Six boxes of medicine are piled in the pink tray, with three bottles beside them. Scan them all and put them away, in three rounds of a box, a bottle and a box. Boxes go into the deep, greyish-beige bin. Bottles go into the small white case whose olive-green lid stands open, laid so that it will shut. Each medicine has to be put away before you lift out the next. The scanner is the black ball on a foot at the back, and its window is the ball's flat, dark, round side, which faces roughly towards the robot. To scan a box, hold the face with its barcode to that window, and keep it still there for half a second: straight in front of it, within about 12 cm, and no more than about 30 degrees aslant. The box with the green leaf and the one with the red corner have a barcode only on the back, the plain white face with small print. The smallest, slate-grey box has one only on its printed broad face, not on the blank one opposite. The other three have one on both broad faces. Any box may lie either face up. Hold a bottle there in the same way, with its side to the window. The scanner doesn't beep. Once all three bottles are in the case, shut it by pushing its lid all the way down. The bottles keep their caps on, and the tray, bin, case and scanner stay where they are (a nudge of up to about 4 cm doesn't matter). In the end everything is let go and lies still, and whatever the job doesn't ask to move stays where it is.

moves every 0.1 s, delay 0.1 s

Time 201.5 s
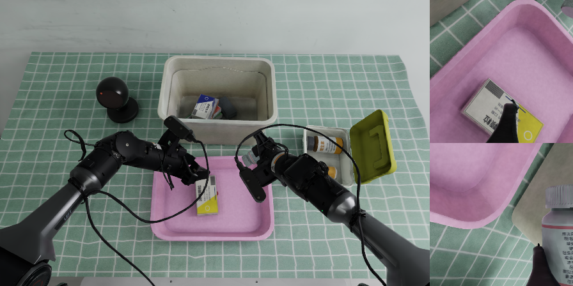C563 R530677338481580556448443564035 L492673326561577516561466429057

R541512508485514505500 L501510497500476512500
R540514508484513505500 L502511497501476511500
R541516508484513506500 L502511498501476510500
R541517508483512506500 L503511497502475509500
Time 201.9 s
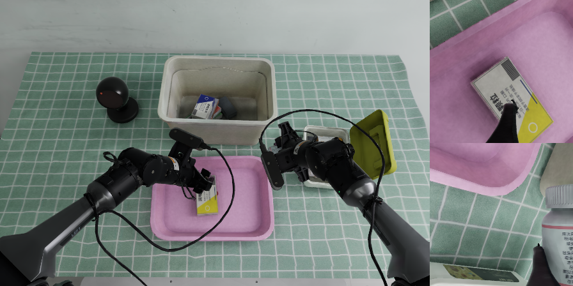C563 R544679341483587546463451579035 L493679323542587526582476447057

R541517507484512507500 L504513497503475509500
R540517507484511507500 L504516497504475508500
R540517506484511508500 L503518495504476509500
R539518506484511508500 L502519493504476509500
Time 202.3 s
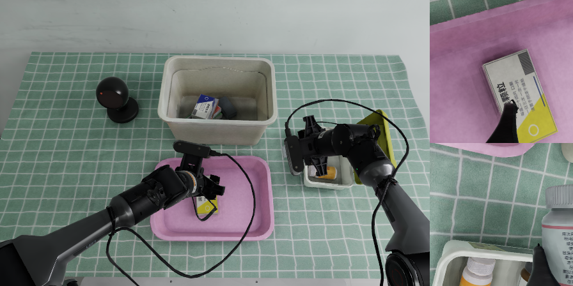C563 R557682344482592534479462590035 L494683321524590537595487471057

R539519505484511509500 L502519493505476509500
R538521505484510509500 L503516494506477508500
R537523505485510510500 L504513495507478507500
R534528504485510510500 L503507498506486504500
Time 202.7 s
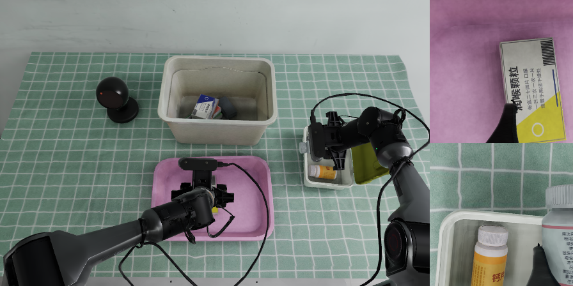C563 R570687347476594523494475597035 L495690317503589545600499496057

R531532504486509510500 L501502501504493502500
R522535502489507508500 L501498503502498500500
R513535501492505506500 L501497503
R506527500495503504500 L502497503
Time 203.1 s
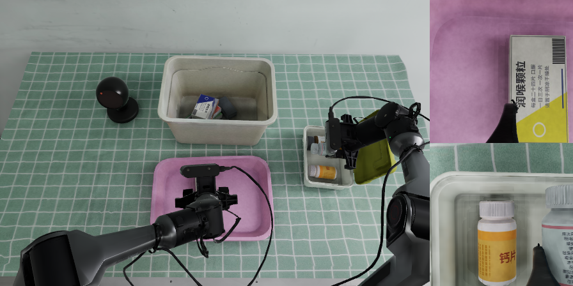C563 R580696349469594514506487599035 L495692316496588547600501505057

R504524500497501502500 L502497503
R503522499 L501498503
R503519499 L500499502
R502520497
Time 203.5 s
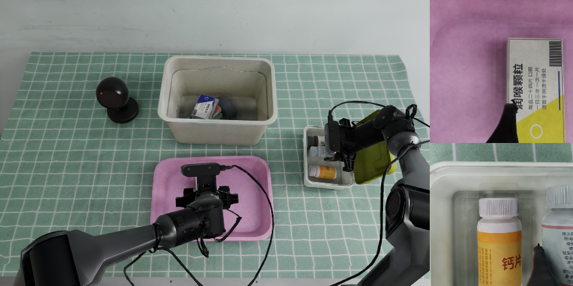C563 R580701349467594512506490599035 L496691317497588548600501505057

R502520497
R502520496498501501500
R502519496
R502519496
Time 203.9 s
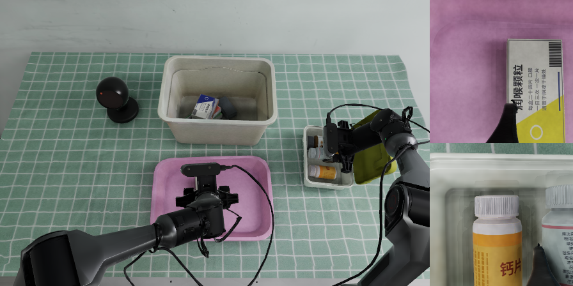C563 R580704349468594512506489599035 L496691317497588548600501505057

R502519496
R502518496498502501500
R502514496498502501500
R502511496
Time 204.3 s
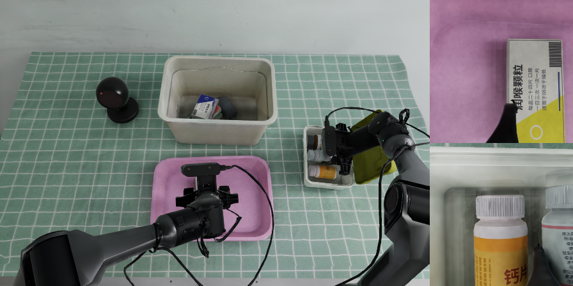C563 R580707349467594512507489599035 L496691317497588548600501505057

R503510496
R502510495
R502510495
R502508496
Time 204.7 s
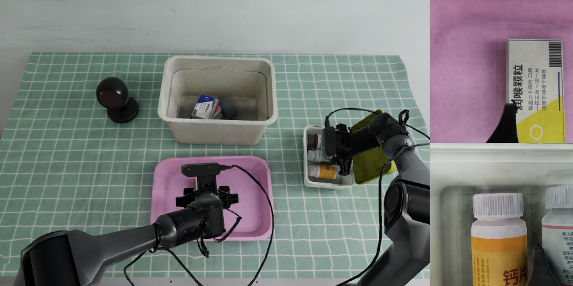C563 R580708349467594512508489599035 L496691317497588548600501505057

R501504498
hold
hold
hold
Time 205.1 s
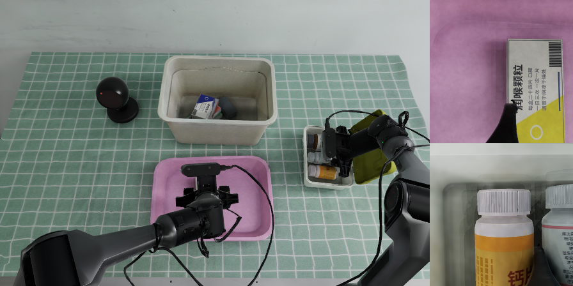C563 R581710348467594512508491599035 L496691317497588548600501505057

R500500500500499500514 L500505501501500500525
R500500500500500500509 L499511501501499500525
R501495499 L499518502500499500513
R503489499 L498524502
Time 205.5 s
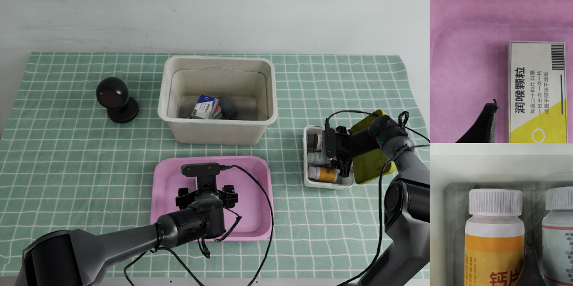C563 R581710348467594512508491599045 L495692317495587549600502506082

R505479498 L499526503
R506470497 L498527503500499499500
R505461499501500498500 L498526504
R504456500503501496500 L499525505
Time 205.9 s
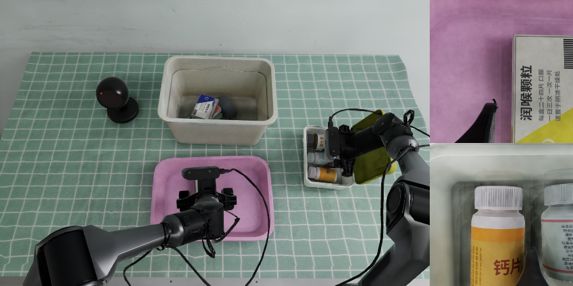C563 R582706348466593511508491599044 L495700318495587549600503506082

R497456502505503492500 L499522505
R490457505507504489500 L500519505
R483459507510506486500 L499515503
R481461510512507485500 L499513502
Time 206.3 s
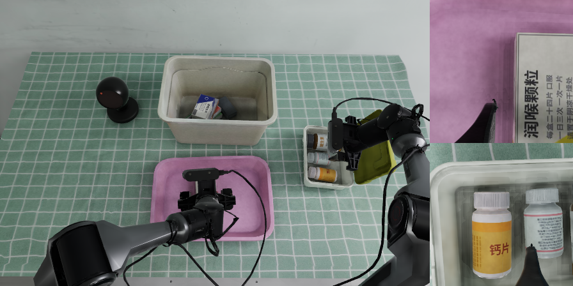C563 R581694348474595515511487599044 L495706320495587549600502506082

R488471509510505489500 L499509501
R489476507509505491500 L499508500
R489479506509505491500 L499508500
R489478506509505491500 L498508500
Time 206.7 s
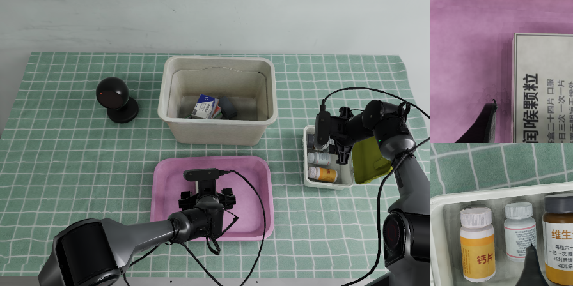C563 R576685350486596525514477596044 L495709321495587549600502506082

R491481506508504493500 L498508500
R493483505507503494500 L498506499
R494485504507503494500 L499505498
R494485504507502495500 L499504498
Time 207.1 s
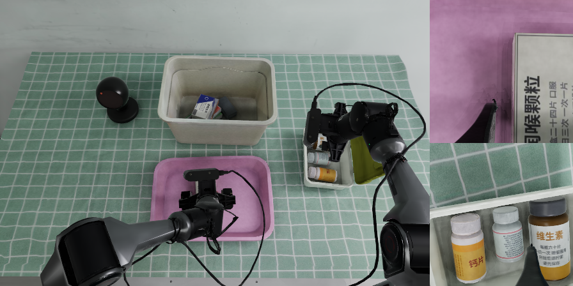C563 R573682352495595531516470594044 L495710322496587549600502506082

R495485504507502495500 L499504498
R495485504507502495500 L499503498
R495485504507502495500 L499503498
R495486504506502496500 L499503498
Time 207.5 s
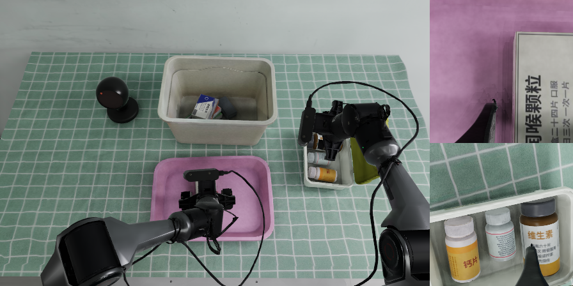C563 R571679352500594535516466592044 L495710321496587549600502506082

R497488503505501498500 L499502499
R498490503504500499500
R499491503504500499500
R499491503503500499500
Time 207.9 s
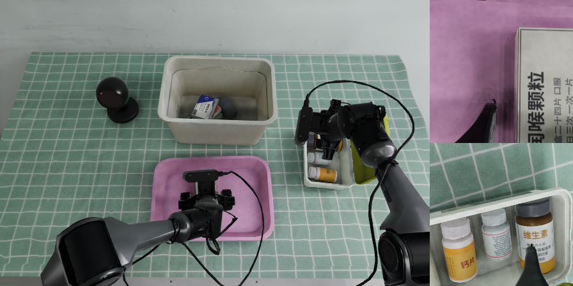C563 R570678353503593536516464592044 L495711321496587549600501506082

R499491502503500499500
R499491502503500499500
R499492502503500499500
R500494502
R500496502
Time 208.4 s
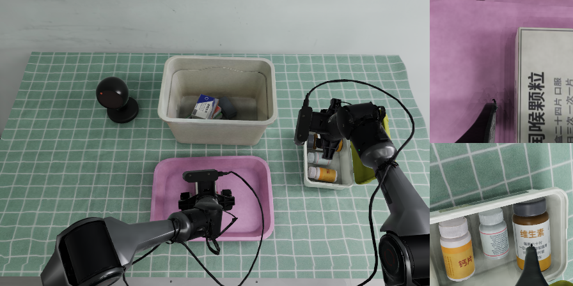C563 R570677353504592538516462591044 L495711321496587549600501506082

R500498502
hold
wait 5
L500499500500500500466
L500500500500500500466
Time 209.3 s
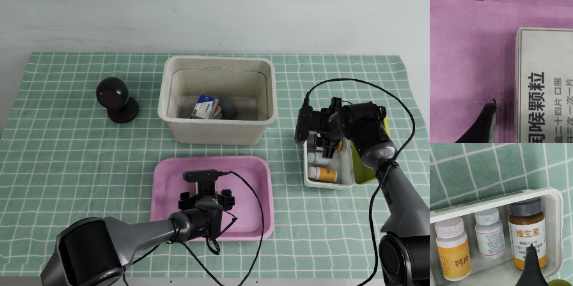C563 R570676353504592539516461591044 L495711321496587549600501506075

L500500500500500500479
L500500500500500500495
hold
hold
L500500500500500500506
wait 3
L500490500
L500481500
L494471503500499496500
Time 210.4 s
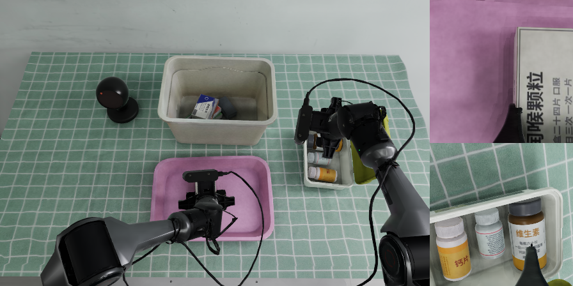C563 R570676353504592539516461591044 L495711321496587549600501506052

L488462507501498493500
L480463513501496489500
L474469514501495486500
L471476515501495483500
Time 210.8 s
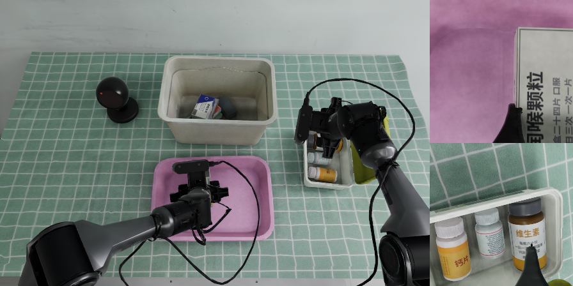C563 R570676353504592539516461591044 L489700324500587549599494509052

L472478517503495481500
L472481518504495480500
L472482519505494480500
L472484520507493480500
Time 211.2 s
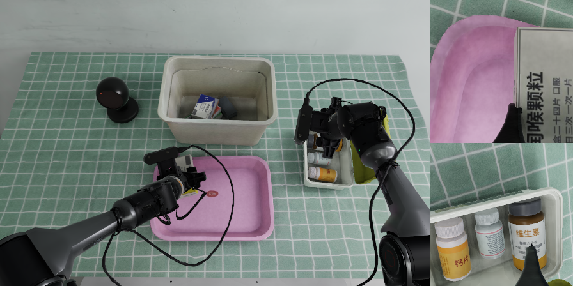C563 R570676353504592539516461591044 L478695330513585551595475517052

L471485521508492480500
L471487521510490480500
L470488521510488480500
L471487522512487481500
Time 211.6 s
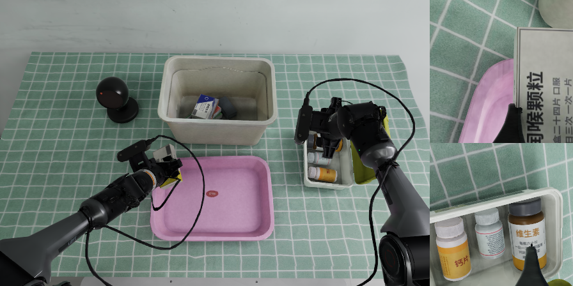C563 R570676353504592539516461591044 L466693337523578558586455525052

L471486523513486482500
L472484523516486485500
L472483523518485487500
L470483524518483490500
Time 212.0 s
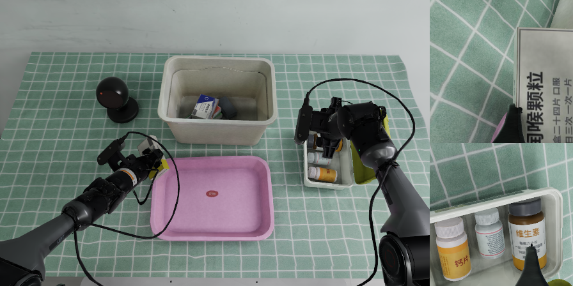C563 R570676353504592539516461591044 L456692343527566570571437531052

L469485523516482490500
L469488521515482491500
L469489520514481491500
L469490520514480492500
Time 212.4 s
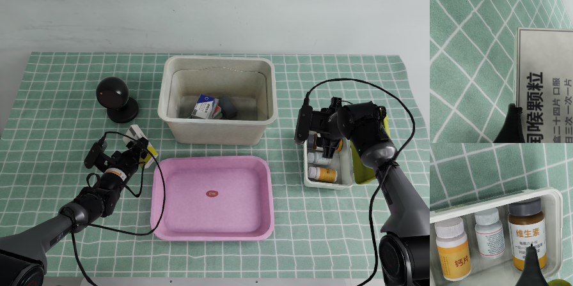C563 R570676353504592539516461591044 L447688349519551584557425533052

L468489519514480493500
L468489518514479494500
L467489517514479495500
L468490516514479495500
